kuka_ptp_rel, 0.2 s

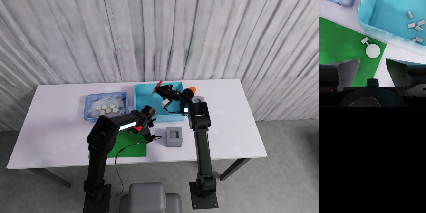R joints 4 151 92 78 -66 -74, 545 -43 205, 30 94 14, 8 12 -99, 26. L joints -35 121 74 -30 -15 125, 375 49 66, 34 6 -94, 37 -93 7, 51. Camera -165 -30 1096, 55 -3 -83, -3 -100 1

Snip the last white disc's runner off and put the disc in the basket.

R: GRIP(25.1)
L: PTP_REL {A1 -0.74, A2 1.75, A3 -0.33, A4 1.86, A5 -2.21, A6 -0.62}
L: GRIP(52.2)
